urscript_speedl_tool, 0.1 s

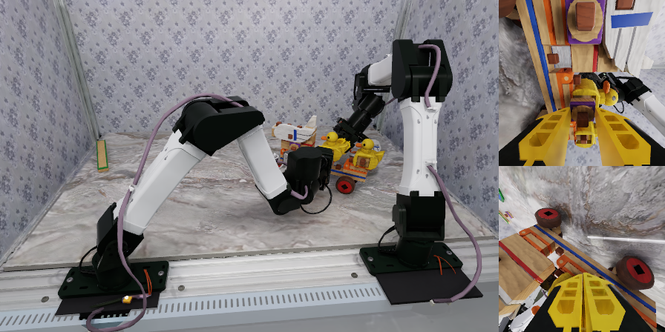R 252 417 810, -60 77 -22, 80 56 -23, 0. L 207 406 744, 46 0 89, -1 -100 0, 30. Camera 510, 0 50 87, 100 0 0

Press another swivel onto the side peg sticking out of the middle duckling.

speedl(in_tool([-0.002, -0.006, 0.004, 0.00, 0.00, 0.00]), a=5) # right
rq_move(255) # right
speedl(in_tool([0.001, 0.011, 0.001, -0.04, 0.02, -0.01]), a=5) # left
rq_move(255) # left
